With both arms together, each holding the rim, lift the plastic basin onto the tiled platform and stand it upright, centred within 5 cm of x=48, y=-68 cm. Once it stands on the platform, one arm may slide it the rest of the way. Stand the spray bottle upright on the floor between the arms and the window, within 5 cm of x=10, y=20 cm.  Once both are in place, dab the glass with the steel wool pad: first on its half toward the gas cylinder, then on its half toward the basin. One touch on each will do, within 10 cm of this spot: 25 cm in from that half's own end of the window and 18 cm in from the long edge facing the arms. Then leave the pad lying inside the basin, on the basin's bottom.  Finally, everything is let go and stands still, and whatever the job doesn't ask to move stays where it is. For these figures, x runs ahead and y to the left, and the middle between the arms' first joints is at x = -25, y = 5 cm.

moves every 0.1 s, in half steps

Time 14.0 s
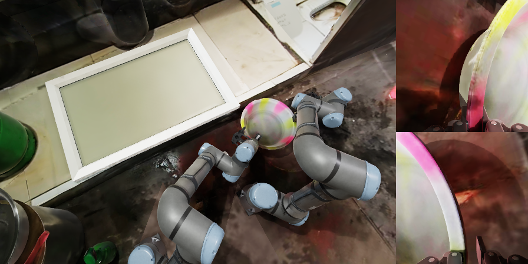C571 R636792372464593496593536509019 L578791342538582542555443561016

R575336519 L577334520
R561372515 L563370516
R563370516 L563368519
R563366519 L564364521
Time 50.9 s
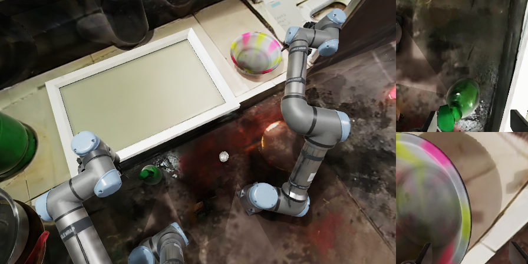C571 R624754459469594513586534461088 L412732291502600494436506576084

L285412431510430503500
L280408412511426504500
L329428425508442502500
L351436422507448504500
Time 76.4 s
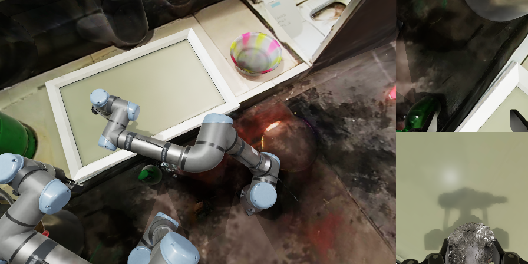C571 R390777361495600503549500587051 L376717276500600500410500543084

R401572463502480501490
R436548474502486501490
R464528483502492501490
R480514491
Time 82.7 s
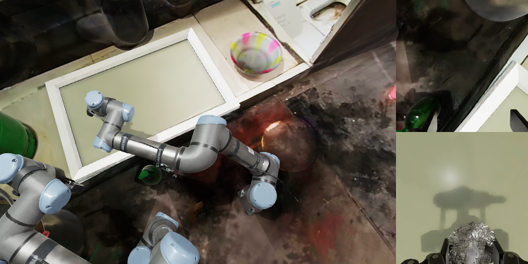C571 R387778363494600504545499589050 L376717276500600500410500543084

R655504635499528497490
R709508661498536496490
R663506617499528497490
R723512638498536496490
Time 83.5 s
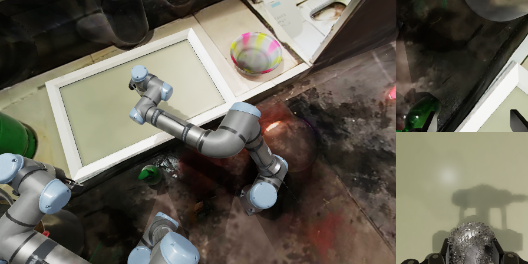C571 R434780395498600502567500574050 L376717276500600500410500543084

R774522587496542495490
R726520566498534496490
R737522554498536496490
R717522537497532498490
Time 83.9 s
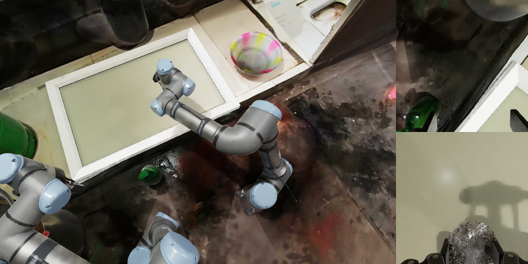C571 R462782404499600501578500563050 L376717276500600500410500543084

R682520526497526498490
R630514516498518499490
R578510509498512499490
R542506504498506499490
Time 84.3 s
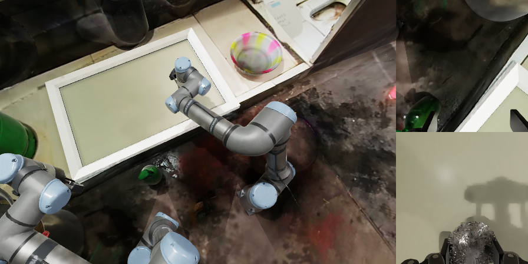C571 R480784406500600500583500556050 L376717276500600500410500543084

R520502502
R509502501
hold
hold
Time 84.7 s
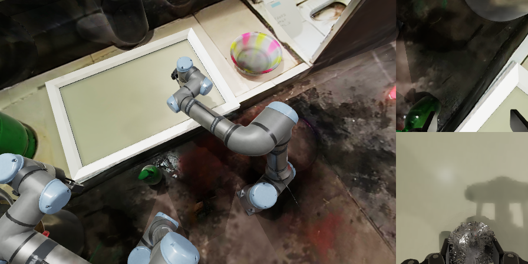C571 R482784406500600500584500555050 L376717276500600500410500543084

hold
R500502500
R500504500
R500506500
R500508500
R500510500
R500510500
R500512500
R500512500
R500512500
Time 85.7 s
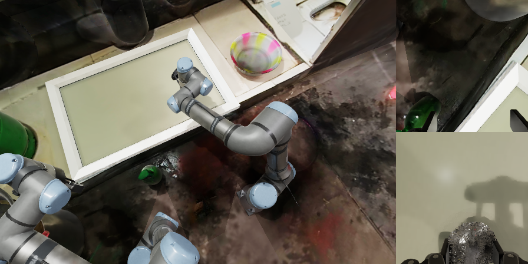C571 R482785406500600500584500555050 L376717276500600500410500543084

R499512502
R499512502
R499512502
R500512500
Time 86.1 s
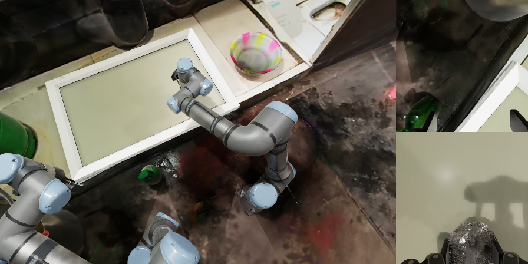C571 R482786406500600500584500555050 L376717276500600500410500543084

R498512499
R498512499
R498512499
R497512501
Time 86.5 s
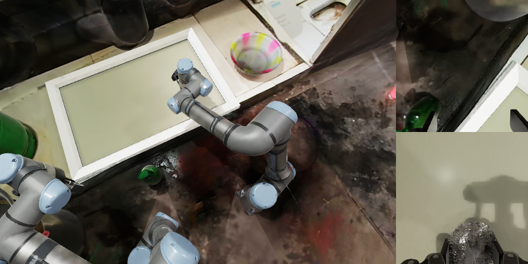C571 R482787406500600500584500555050 L376717276500600500410500543084

R497512501
R499512502
R500512500
R500512500
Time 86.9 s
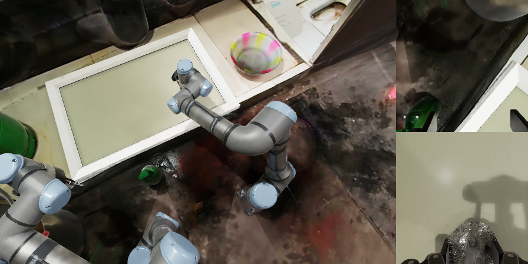C571 R482788406500600500584500555050 L376717276500600500410500543084

R500512500
R500512500
R498512499
R500500500
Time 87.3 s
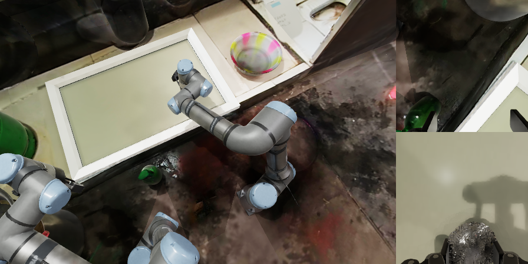C571 R482788406500600500584500555050 L376717276500600500410500543084

hold
hold
R501496498
hold
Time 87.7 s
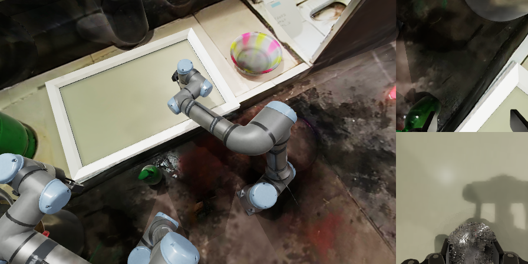C571 R482788406500600500584500555050 L376717276500600500410500543084

R510458506
R521418512
R535380519
R548354526
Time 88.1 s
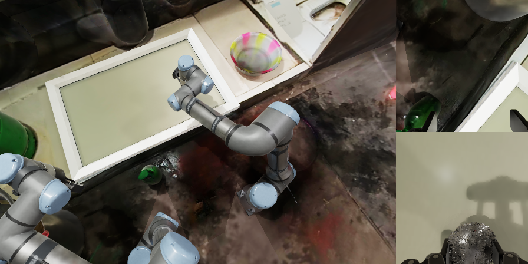C571 R484781407501600499584500555050 L376717276500600500410500543084

R557350529
R563352530
R549388524
R535424516
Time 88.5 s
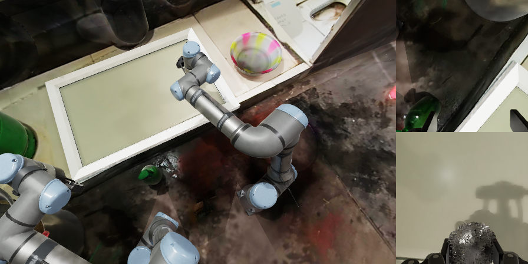C571 R491764411501600499584500555050 L376717276500600500410500543084

R520456509
R509478505
R505490503
R501494503
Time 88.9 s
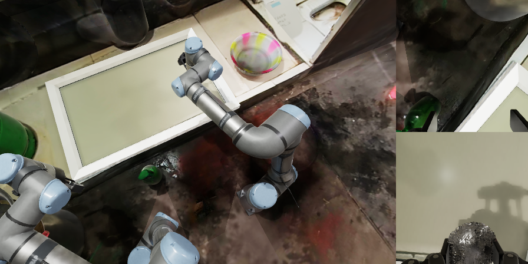C571 R493760411500600499584500555050 L376717276500600500410500543084

hold
hold
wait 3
R513500517502504501490
R550496564502516501490
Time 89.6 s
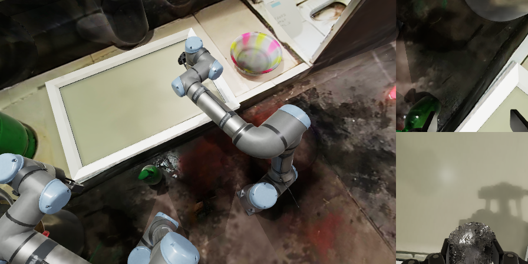C571 R493760412500600500584500554050 L376717276500600500410500543084

R611492630502532501490
R688492697500550500490
R670494672498544499490
R735496701498556499490
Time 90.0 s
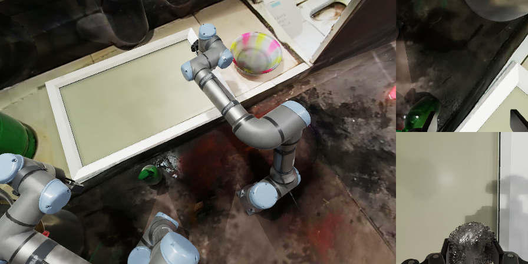C571 R509758431500600500591500540050 L376717276500600500410500543084

R684500648498542499490
R749502668500552500490
R697504623500540500490
R760508634500550500490
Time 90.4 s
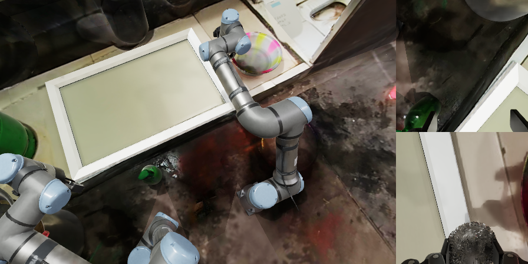C571 R535758450500600500598500522050 L376717276500600500410500543084

R702510598500538500490
R748512600498546499490
R689512569498534499490
R705514565498536499490
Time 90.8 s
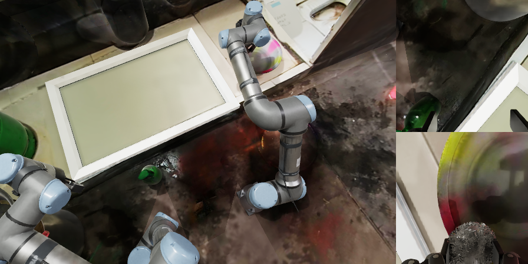C571 R562758462500600500600500505050 L376717276500600500410500543084

R676514548500530500490
R631512533500522500490
R586510520500514500490
R547508511500508500490
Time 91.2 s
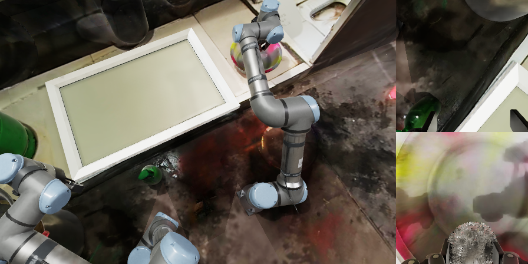C571 R579759466500600500600500495050 L376717276500600500410500543084

R523506504
R511506502
R504504500
R502504501
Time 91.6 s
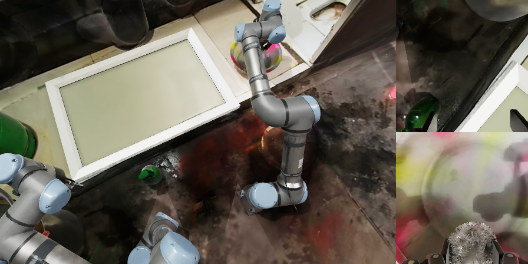C571 R581760467500600501600500493050 L376717276500600500410500543084

R502504501
R502504501
R500506500
R500506500
R500506500
R500504500
R500504500
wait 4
R507538509
R520618526
R535694535
R541716533
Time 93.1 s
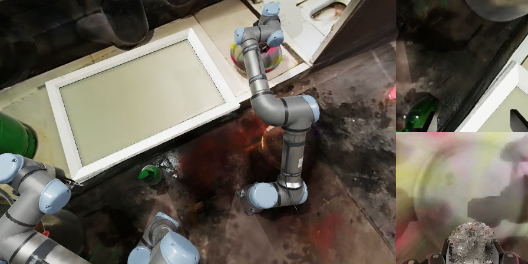C571 R583771469500600500600500493050 L376717276500600500410500543083

R534674525
R522616513
R513564505
R505532503
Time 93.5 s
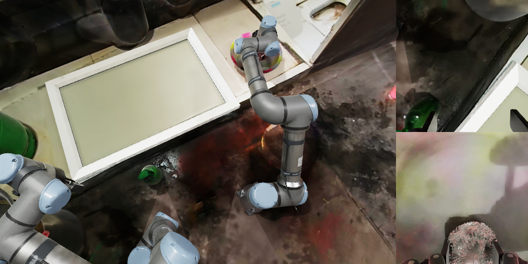C571 R586788472500600500600500493049 L376717276500600500410500543083

R502516501
R502508501
R500504500
hold
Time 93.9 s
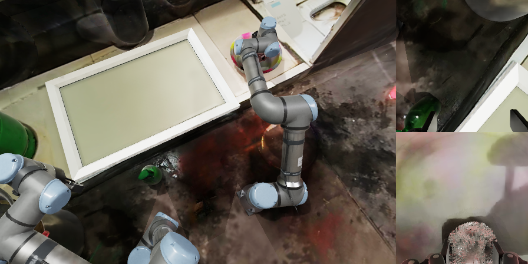C571 R586789472500600500600500493049 L376717276500600500410500543083

R500510500
R500520500
R500522500
R500522500
R500516500500500500521
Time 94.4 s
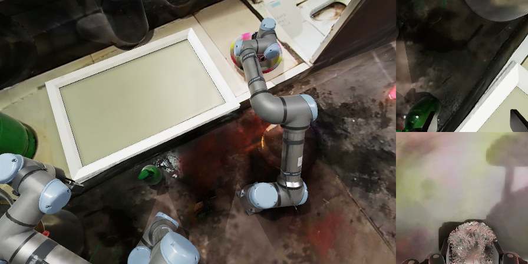C571 R586791472500600500600500493049 L376717276500600500410500543083

R500510500500500500521
R500506500500500500521
R500502500500500500521
R500502500500500500521
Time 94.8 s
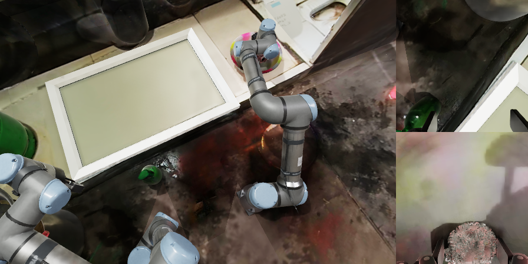C571 R586792472500600500600500493067 L376717276500600500410500543083

R500502500500500500507
hold
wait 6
R497456482500500500509
R495412465500500500509
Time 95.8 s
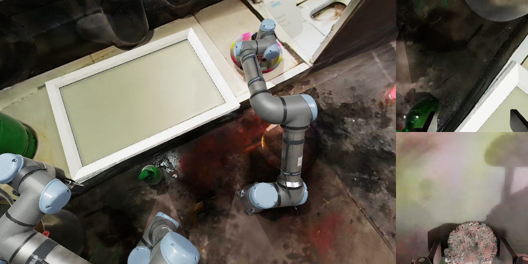C571 R586791471500600500600500493070 L376717276500600500410500543083

R492370447500500500509
R489340436500500500509
R489370447500498500506
R491364444
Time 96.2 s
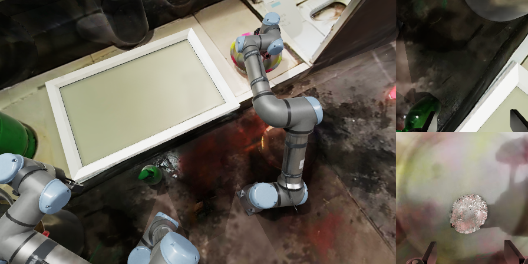C571 R586776465500600500600500493079 L376717276500600500410500543083

R491358441
R489344436
R488328430
R490364446
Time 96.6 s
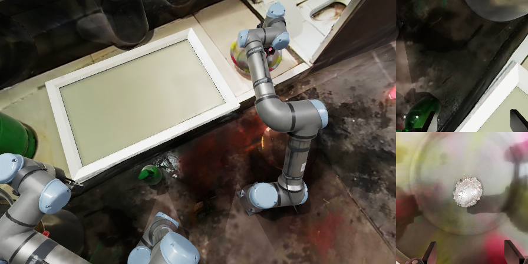C571 R585759458500600500600500494079 L376717276500600500410500543083

R493402461
R495442476
R495468488
R497482494
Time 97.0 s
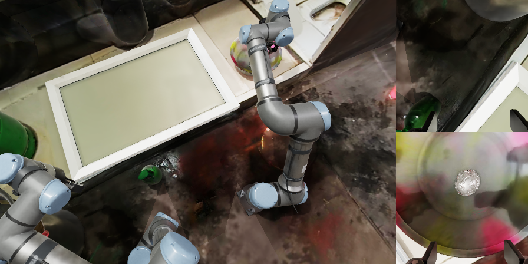C571 R584750454500600500600500494079 L376717276500600500410500543083

R497488498
R497490498
R497492498
R497492498
R498492499
R498494499
R498494499
R498494499
R498494499
R497494501
R497494501
R497494501
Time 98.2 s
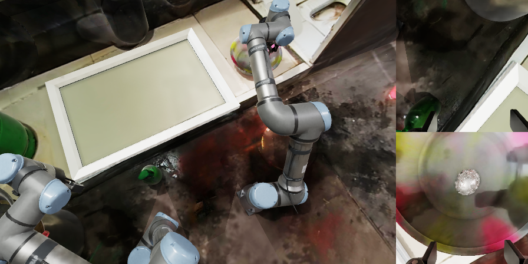C571 R584749454500600500600500494079 L376717276500600500410500543083

R497496501
hold
hold
hold
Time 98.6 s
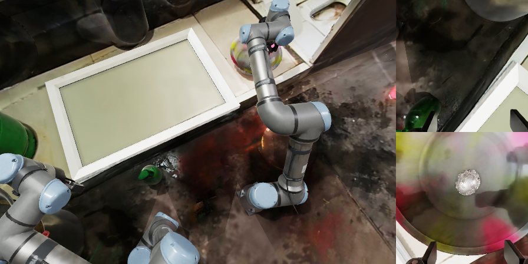C571 R584749454500600500600500494079 L376717276500600500410500543083

hold
hold
hold
hold
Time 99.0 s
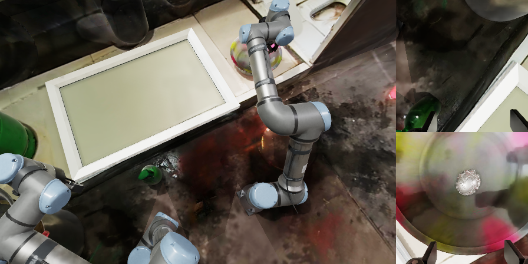C571 R584749454500600500600500494079 L376717276500600500410500543083

hold
hold
hold
hold
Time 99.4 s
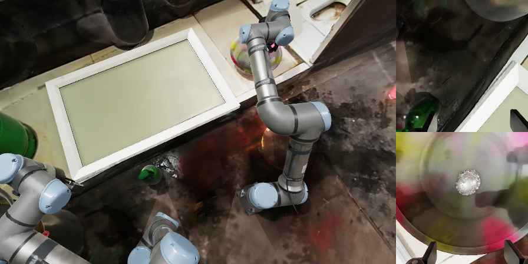C571 R584749454500600500600500494079 L376717276500600500410500543083

done
